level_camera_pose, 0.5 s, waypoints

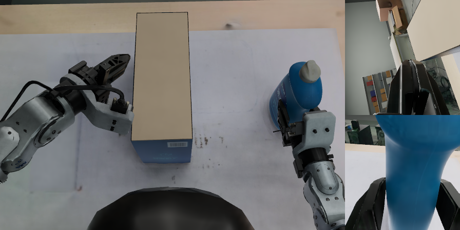R 233 692 274, -12 18 98, 99 0 12, 46. L -77 557 295, 61 34 72, -29 94 -20, 0. Camera 784, 0 94 34, 100 0 0
R558673319488518598599500512046 L481639324561534572471594480000

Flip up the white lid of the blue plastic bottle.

R558667319488517598599500512002 L481637324562535570477594473000
